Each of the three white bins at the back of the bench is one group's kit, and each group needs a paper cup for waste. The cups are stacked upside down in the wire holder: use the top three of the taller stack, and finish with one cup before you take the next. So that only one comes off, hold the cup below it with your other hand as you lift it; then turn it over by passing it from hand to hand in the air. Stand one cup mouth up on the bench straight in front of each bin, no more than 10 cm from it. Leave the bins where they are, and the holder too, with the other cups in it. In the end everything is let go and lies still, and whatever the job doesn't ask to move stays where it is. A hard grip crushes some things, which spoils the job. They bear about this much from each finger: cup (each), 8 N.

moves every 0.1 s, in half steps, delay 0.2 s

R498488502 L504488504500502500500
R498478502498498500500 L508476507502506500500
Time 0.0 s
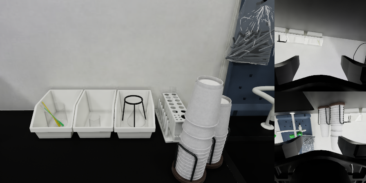C526 R574584277500519598400496501086 L420590270492527596401512489086

R496462504496498500500 L517452517504510502500
R495446508496498500500 L524424526508516503500
R495432510498496498500 L530398534512518503500
R493432514 L531390540516518503500
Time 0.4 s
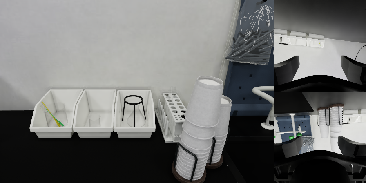C526 R573583278499522598400496500086 L422589271496530595401512492086

R493434516498496500500 L533394545514518503500
R495434518498498500500 L535396549514518503500
R495434518498498498500 L538398551516518503500
R495436520498498498500 L540400553516518501500
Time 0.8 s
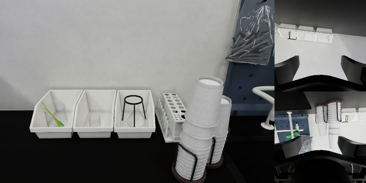C526 R572575279496524597400497497086 L427577277505527596401511502086

R492436522498496498500 L542404555516518501500
R492438524498496498500 L544406557516518501500
R492438527498496500500 L548410560516518501500
R492438527498496500500 L552412560516518501500
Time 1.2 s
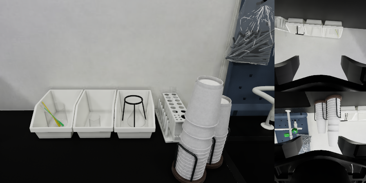C526 R571567282495527596400498496086 L433567284513525596401510511086

R492440529498496500500 L554416560516516499500
R492442531498496498500 L556418560518516497500
R490442533498496498500 L560420561518516497500
R490442533498496500500 L562422561518516497500
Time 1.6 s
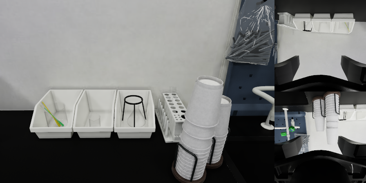C526 R569561286493530595400498494086 L440559293522523595402507521086

R489444535 L564424559518516495500
R489446535500496500500 L566428559518514495500
R489446537500496500500 L568428557519514493500
R487446537498496498500 L568428555519514493500
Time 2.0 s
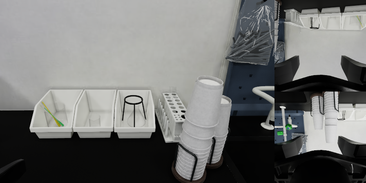C526 R567555291492533594400499492086 L450555303530522593405506529086

R487448539 L570432553519514493500
R489448539500498500500 L570434551519514493500
R489450539500498500500 L573436547521514491500
R489450539 L575436546521514491500
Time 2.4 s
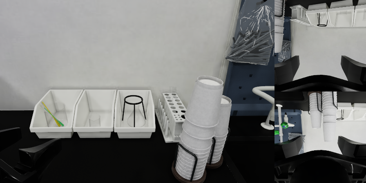C526 R565550297489537592401499489086 L461553313537520591407505537086

R487452539502498500500 L577436542521514491500
R487452541502498500500 L577436540521514489500
R487452541500496498500 L575438538523512490500
R487454541 L576440536523512490500
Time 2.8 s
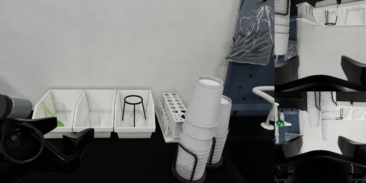C526 R563546304488540591401499487086 L473554322544519588410504544086

R485456541502496498500 L578440532523512490500
R485456539 L576438532523512488500
R485454539504498500500 L576438528523512488500
R485454539502498500500 L574438525523512486500
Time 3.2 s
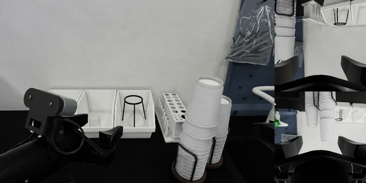C526 R560544312487544589401500485086 L486557329549518585413502550086

R485456539502498500500 L577438522523512486500
R487456539504498500500 L577438520523512486500
R485458537504498498500 L577436516523510486500
R485458537504496498500 L575436514523510486500
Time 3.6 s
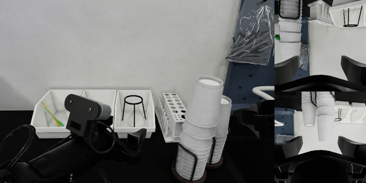C526 R557543320485547587401500483086 L498563335554517582416502555086

R483458537 L574436509523510484500
R485458535506498500500 L572434509523510482500
R483458535506498500500 L570432507523510482500
R484456533506498500500 L570428505523510482500
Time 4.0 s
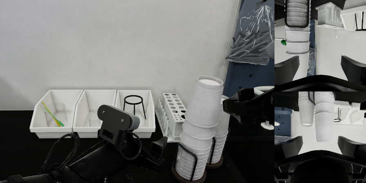C526 R554543328484550585402500481086 L511572339559517579420500560086

R486456529506498500500 L562422501523508482500
R488456525508498501500 L556416498524508480500
R491454519508498501500 L546408495524508480500
R491452513508498501500 L538402495524506480500
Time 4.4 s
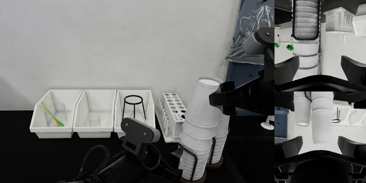C526 R550544335483553583402500480086 L522581341563516576423499564086

R493452508510498501500 L532394494524504480500
R494450504510498501500 L529388494524504480500
R496450502510500501500 L525384494524504480500
R496448502512500503500 L521380493522504478500
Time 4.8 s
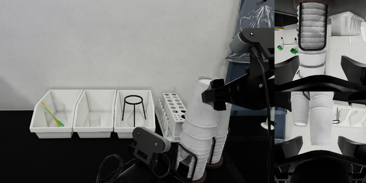C526 R548545340482554582402501478086 L528586341565515574425499566086

R498448500512500503500 L519378493522504478500
R500446498512500503500 L517378493522502480500
R500444498512500503500 L517376493522502480500
R498442496512500501500 L517376493522504480500
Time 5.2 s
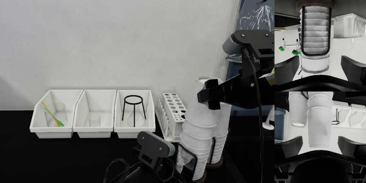C526 R547546342482555581403501478086 L530589341566515574426499567086

R501442492512500501500 L517374493522502478500
R503442488512500503500 L516374495522502478500
R507442486512500503500 L515370493522502478500
R507442486514500503500 L508366495522502480500
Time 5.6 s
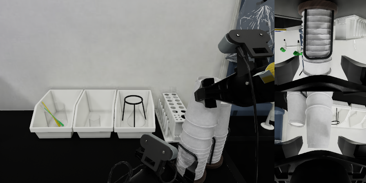C526 R546546343482556581403501477086 L532591341566515573426498567086

R507442486514502503500 L506364494522502480500
R507442486514502503500 L504362496522502478500
R507446486512502503500 L504362496522502480500
R507458488510502501500 L504364496520500477500
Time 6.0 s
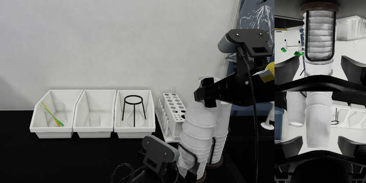C526 R546545343481555581403501477086 L533592341567515573426498568086

R505476492 L502376494517500481500
R504492496 L501400492515500485500
L500436494509500491500
L498472496
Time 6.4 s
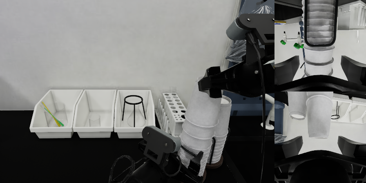C526 R547539342482551584403502478086 L534580341568506573427498568086

L498496500
L498504500
L500506500
L500506500
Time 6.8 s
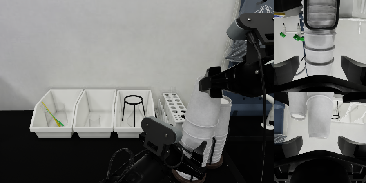C526 R547539342482551584402502478086 L534574341568501573427499568086

L500506500
L500504500
L500504500
L500504500
L500504500
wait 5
R497506512500500500493 L507500509
